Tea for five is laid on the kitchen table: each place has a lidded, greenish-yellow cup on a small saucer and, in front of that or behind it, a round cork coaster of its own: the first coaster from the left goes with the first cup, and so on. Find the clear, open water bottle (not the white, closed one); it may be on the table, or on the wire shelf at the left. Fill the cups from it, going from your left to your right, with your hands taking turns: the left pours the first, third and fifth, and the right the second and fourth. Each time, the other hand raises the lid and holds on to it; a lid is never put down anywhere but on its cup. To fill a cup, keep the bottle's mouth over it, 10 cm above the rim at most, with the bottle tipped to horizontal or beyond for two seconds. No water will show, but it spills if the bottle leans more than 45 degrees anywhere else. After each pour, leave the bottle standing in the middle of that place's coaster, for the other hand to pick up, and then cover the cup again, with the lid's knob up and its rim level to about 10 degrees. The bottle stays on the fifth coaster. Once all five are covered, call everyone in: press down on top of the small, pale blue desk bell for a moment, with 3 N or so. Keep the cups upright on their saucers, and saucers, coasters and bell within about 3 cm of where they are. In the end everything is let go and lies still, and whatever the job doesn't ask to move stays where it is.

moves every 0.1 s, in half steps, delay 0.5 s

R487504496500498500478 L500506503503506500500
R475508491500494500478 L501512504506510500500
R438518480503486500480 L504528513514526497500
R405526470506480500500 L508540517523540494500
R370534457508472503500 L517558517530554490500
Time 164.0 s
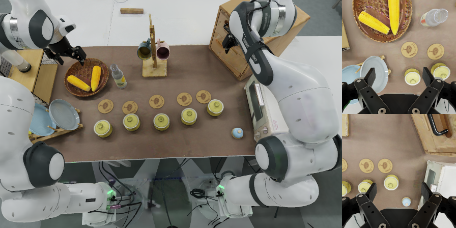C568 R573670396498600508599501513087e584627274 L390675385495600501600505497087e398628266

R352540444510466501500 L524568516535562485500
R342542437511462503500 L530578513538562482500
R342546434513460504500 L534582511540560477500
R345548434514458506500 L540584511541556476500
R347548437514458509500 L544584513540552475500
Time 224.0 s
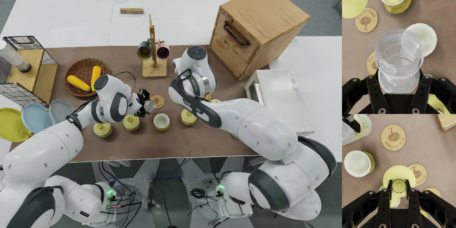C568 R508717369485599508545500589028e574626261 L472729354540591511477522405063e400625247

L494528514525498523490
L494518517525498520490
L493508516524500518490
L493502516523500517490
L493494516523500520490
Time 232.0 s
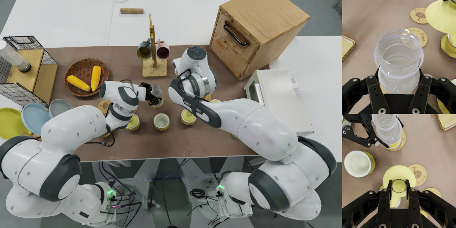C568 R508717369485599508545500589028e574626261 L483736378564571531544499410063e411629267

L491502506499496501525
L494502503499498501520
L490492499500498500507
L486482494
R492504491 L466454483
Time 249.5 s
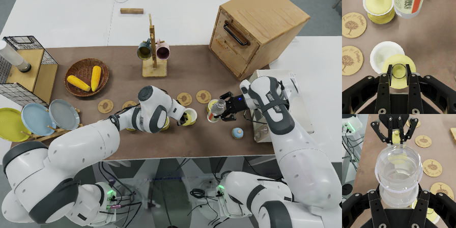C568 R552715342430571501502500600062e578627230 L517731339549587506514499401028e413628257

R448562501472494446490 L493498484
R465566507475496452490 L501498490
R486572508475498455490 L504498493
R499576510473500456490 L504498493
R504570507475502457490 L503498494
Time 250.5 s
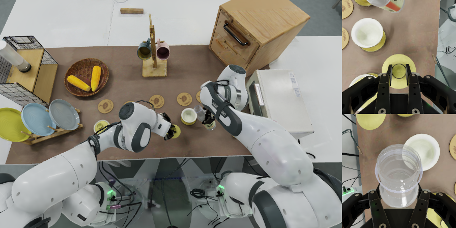C568 R541733339479595477504525597062e575625244 L503729323549587507516499401028e400626238

R527468485465504442490 L501500504
R527456485462504436490
R521446487459504433490
R514442492458504432490
R506442497461504438490
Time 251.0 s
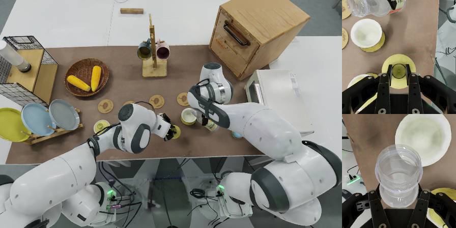C568 R545740339506593465514534593062e576625260 L503728322549587508516500401028e400626237

R500446500463504440490
R497456503469504455490
R496464504476504467490
R497472503483504480490
R501476501489504489490
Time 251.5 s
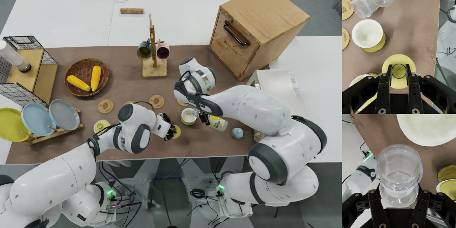C568 R550732335542575448531542585062e577630279 L503728322549586508516500401028e400626237

R503476497490502493490
R506476494493502496490
R506478492493502496490
R506480492493500496490
R504484493494500497490
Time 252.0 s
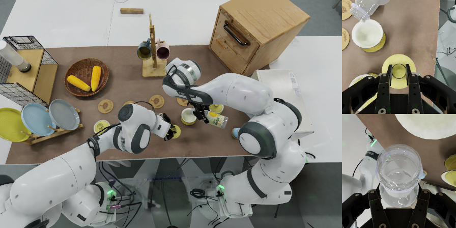C568 R550727336557556439542543580062e575638296 L503728322549586508516500401028e400626237

R501492496
R500496497
hold
hold
hold
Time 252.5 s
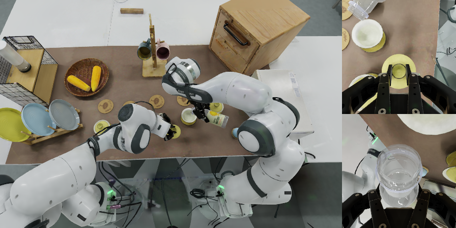C568 R550725336557553438544544578062e574639297 L503728322549586508516500401028e400626237

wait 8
R499506499501500507490
R500510497504502513490
R499526499513502527490
R499540499521502541490
R500550497531502554490
R503552492535502561490
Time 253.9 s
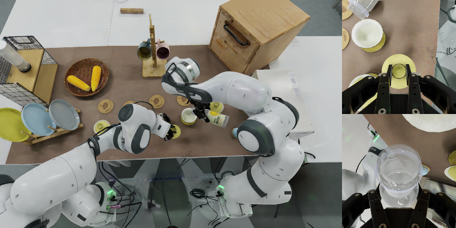C568 R550725336558552437544545578062e575639297 L503728322549587508516500401028e400626237

R500552489539500565490
R499552490544500567490
R499546490542500562490
R500538492541500555490
R503526494537502548490
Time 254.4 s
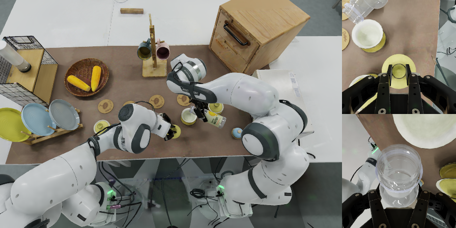C568 R547731339543567440535549580062e577635291 L503728323549587508516500401028e400626238

R503516497535502544490
R504498499532502541490
R507482499531502540490
R510464499532504541490
R513450499532504541490
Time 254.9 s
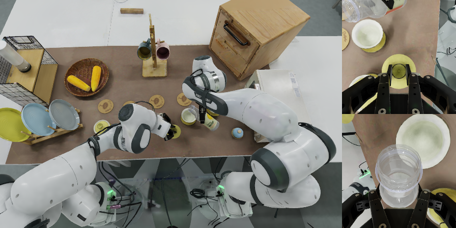C568 R542738340508589455515543589062e578627270 L503728323549587508516500401028e400626238

R516448501531506537490
R514450503528506531490
R507448530527508527490
R500444557525510526490
R484450595524514527490
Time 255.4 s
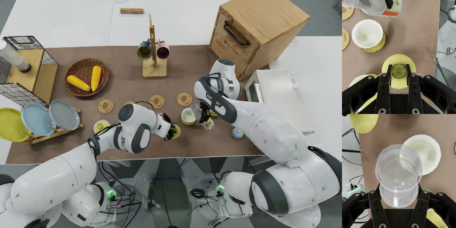C568 R539733341479593468504533594062e576625254 L503728323549587508516500401028e400626238

R470456629524516527490
R449484644521514530490
R435512650520512531490
R420554644517508534490
R415584636515506535490
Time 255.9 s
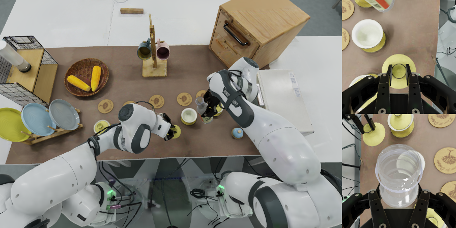C568 R538721346458589483501519598062e576625245 L503728323549587508516500401028e400626238

R423602610514504531490
R435610587511502525490
R460594559508502514490
R480576540507504507490
R493556527504504501490
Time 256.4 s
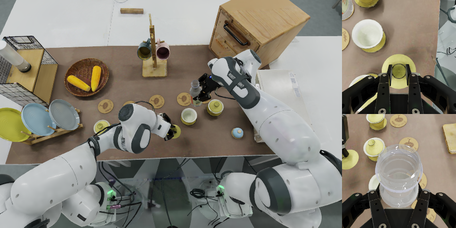C568 R527717369440580499505505600062e579625257 L503728323549587508516500401028e400626238

R500542517504504499490
R503528514504504499490
R503520511504506499490
R503514511506506497490
R504514510504506496490
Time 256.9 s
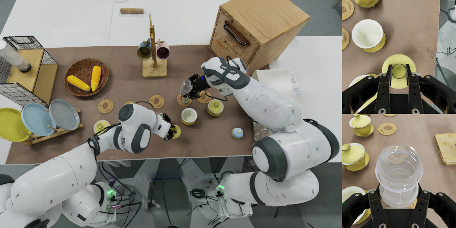C568 R517733381429570501504502600062e582628277 L503728323549587508516500401028e400626238

R506514509504504496490
R504514507503504497490
R504510504503504497526
R504504501501502499526
R504502499501502499526
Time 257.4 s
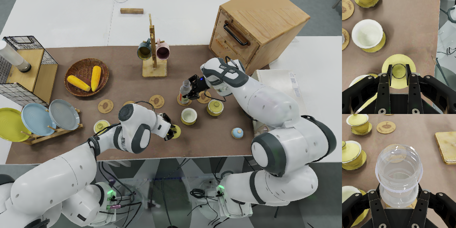C568 R516736382428570502504502600062e582629280 L503728323549587508516500401028e400626238

R506502497500502500518
R514492497500502500505 L507500510
R521484496 L516500518
R541458493 L538504544
R559434492 L558508569499502501490
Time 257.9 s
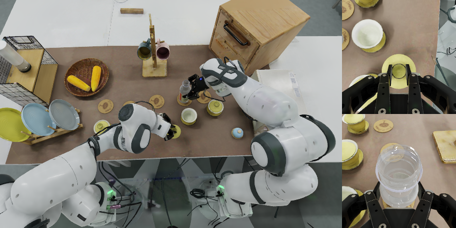C568 R516737383429571504506500600076e582629280 L503728323549587508516500401028e400626238

R567426485 L583516601
R565428478497498497500 L601522625
R569452465494496486500 L603526626
R572474454493498476500 L600526620497494500490
R591496438490498462500 L578528592496492499490
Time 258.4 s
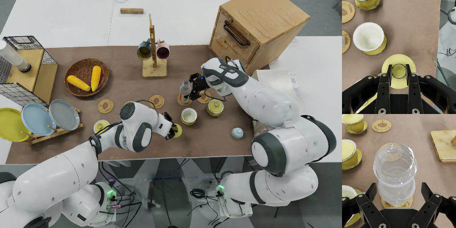C568 R518735384429570505507500600088e582629279 L506727325550586508515501401028e402626241

R608510424490500450500 L555528567496492499490
R623522411489502441500 L531530540499494499490
R632526406489504435500 L515532524499494499490
R635526406490504436478 L508524514
R635524406493506439478 L506514509
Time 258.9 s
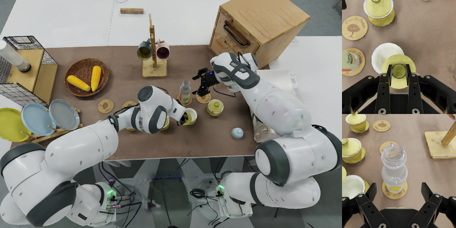C568 R529726384433574507507497600088e583627272 L521730342549587507513501401028e414628259

R618522417496506450480 L506506506
R599520427496506459500 L506504506
R569528445497506472500 L506508506
R548538461499506482500 L506514506
R535544473499504487500 L506516503
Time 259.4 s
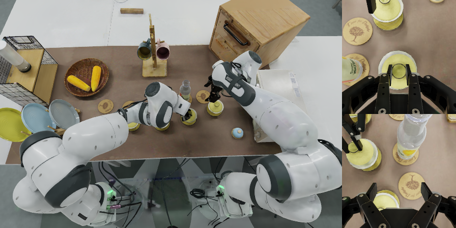C568 R549730373462593502505500600078e581625261 L525736348549587507514500401028e420632268

R528546480500504489500 L506516503
R525534486499504490500 L506512503
R523524489500504492500 L503506503
R521514490499504493500 L503506503
R520510492499504493500 L503506503
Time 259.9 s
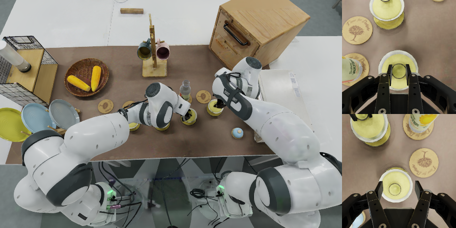C568 R560734365478598501505500600066e579624254 L526737349549587507515500401028e420632268

R520508492499504493500 L503506503
R520508492499504493500 L503506503
R517508492499502493500 L501506501
R510506493 L500506500
R506502494 L500506500
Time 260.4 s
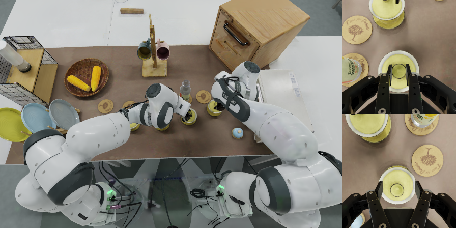C568 R561738364480598501506500600066e579624254 L526738349549587507515500401028e421632269

L499506499
L499506499
R501496499 L499504499
L499504499
L499504499
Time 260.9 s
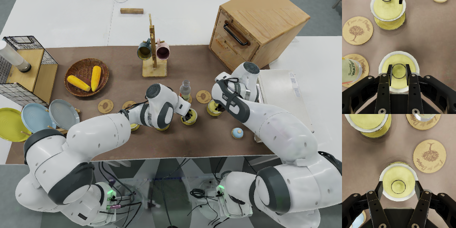C568 R563740363483598501507500600066e579624254 L526738349550586508516500401028e421632269

L499504499
L499504499
L499504499
L499504499
L499504499
L499504499
R500500500499500501460 L499502499500500503540
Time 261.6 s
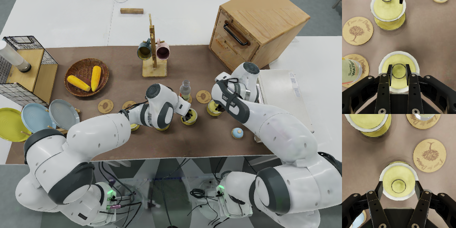C568 R564739363483599501507500600066e579624254 L526738349550586508516500401028e421633269

R500500500499500501460 L499500499500500503540
R500500500499500501460 L499500499500500503540
R499500499499500501460 L497498500501500501540
R499500499499500501469 L499478501501500501539
R499500499499500501472 L499460501503500500527
R499500499499500501472 L493448504503500497515
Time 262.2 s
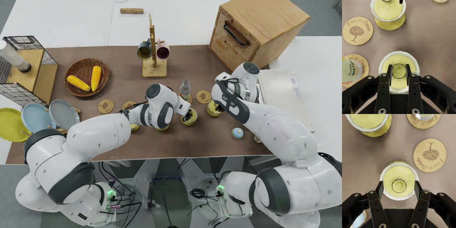C568 R564739363483599501507500600056e579624254 L526738349550586508516500401032e421633269

R499500499499500501472 L484440507
R499488499 L466430517501504490500
R499474499 L449424525501506484500
R504458504 L433418544501510476500
R507444510501502501490 L426414556502514470500
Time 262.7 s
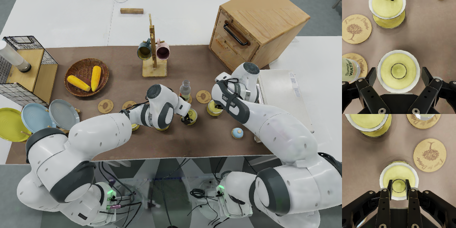C568 R564739363483599501507500600029e579624254 L527740349549587507516499401086e421633270

R530432538501508501490 L429418573502516465500
R551426560500514500490 L438420588502516459500
R576422591499520501490 L456424597502514456500
R593422616497526500490 L470430603503512458500
R592434626496524501490 L487442586502510465500
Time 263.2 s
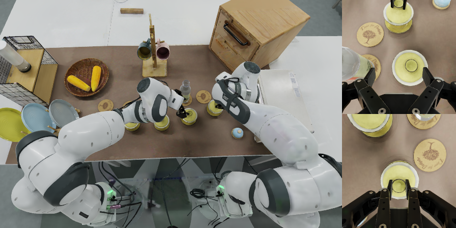C568 R564737363483599501507500600029e579624253 L521731357557582509514501401087e417631268

R584448628494522503490 L500454571502508470500
R562468605494516503490 L515470544500506480500
R544482584494510503490 L524480524500506486500
R521492555493504501490 L523482511499504490500
R508496534 L518478504499504493500
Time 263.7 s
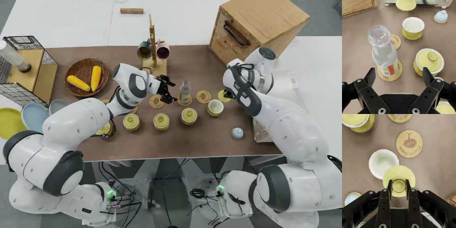C568 R576723374484599506518497598029e581624255 L508721374575566506508500400087e412631272

R501496521 L514476500499504493500
R500496514 L513474499500504494500
R500496511 L513474499500504494500
R500498511 L511474497500504494500
R500500511 L508478500
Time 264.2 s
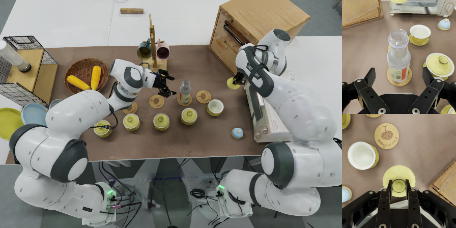C568 R586717388483598506526499596029e586626267 L508720381580560506507500400087e413634278

R497502508 L503486500
R497502506 L500494500
hold
hold
hold
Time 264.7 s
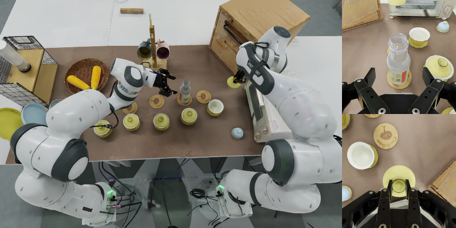C568 R587717389483598505527500596029e587626269 L509718381581558505506500400087e413634279

hold
hold
hold
hold
hold
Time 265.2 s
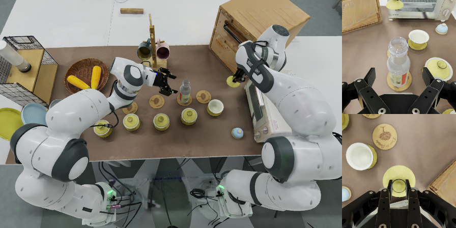C568 R586717391483599504526501596029e587626271 L510717381582557504505500400087e413634279

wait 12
L504508499
L511518500
L531542503
L549566507
L562580511
L571586517
L565570523
L558556527
L548540528
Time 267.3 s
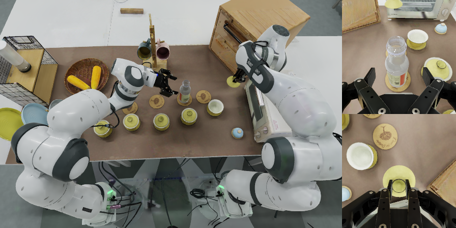C568 R586717390483599504526501596029e587626271 L511719380582557503504499400087e414635280

L540530528
L531518526
L523510523
L517504523
L514502520
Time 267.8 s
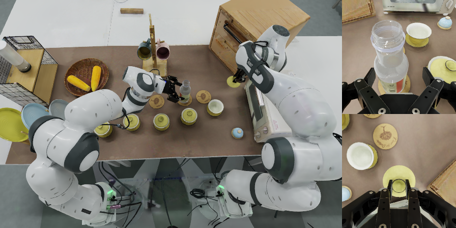C568 R586717390483599504526501596029e587626270 L520733379582558502503498400087e419639286

L514502520
L513502518
L513502516501496499460
L508502511500498500460
L503502508500498500460
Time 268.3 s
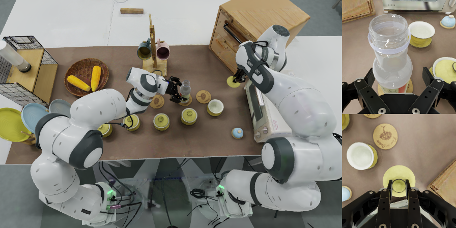C568 R586717390483599504526501596029e587626270 L523736380582558502503499400087e421642289

L499500504500500500460
L496500501500500500460
L496500499500500500460
L496492499500500500460
L497484497
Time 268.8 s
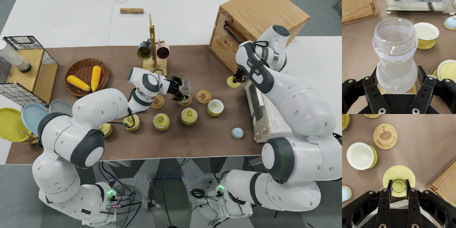C568 R586717390483599504526501596029e587626270 L525736382582558504505500400067e421643290

L499466496
L499448496
L499444493
L494448489
L493462484
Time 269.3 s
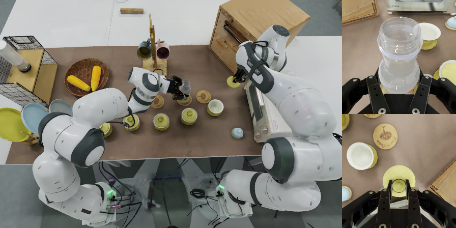C568 R586717390483599504526501596029e587626270 L525736383582557504506500400063e421643290

L493476482494502503490
L493486482494502503490
L492490480494502503490
L492490480494502503490
L492490480494502503490
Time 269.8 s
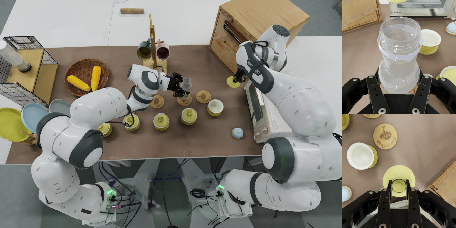C568 R586717390483599504526501596029e587626270 L526730385583556506506502400063e421642289

L493490482494502503490
L492494483
L493498487
L493500493
L494502497
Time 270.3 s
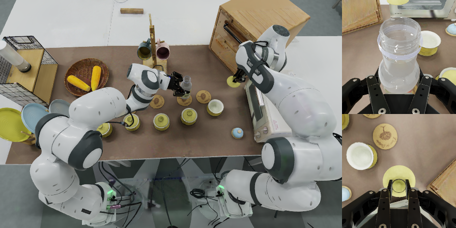C568 R587717390483599504526501596029e587626270 L526728384582556506506502400063e420641288

L497502500
hold
hold
hold
hold
